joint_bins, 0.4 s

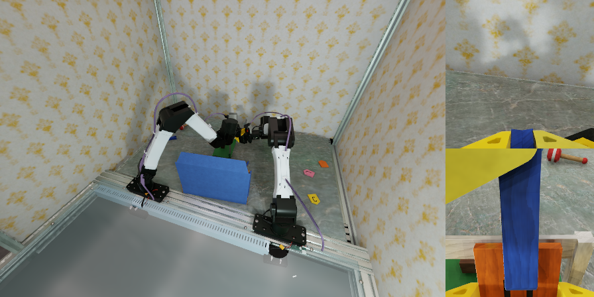R joints 15 145 106 -12 -73 -50, 477 -5 74, -9 97 -22, 100 9 0, 39. L joints -41 124 70 42 -49 -15, 471 17 149, 99 9 -13, 10 -99 11, 10. Camera -395 -209 710, 73 25 -64, 32 -95 0

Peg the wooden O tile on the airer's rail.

128 128 128 128 128 128 93 128 129 128 129 128 129 121
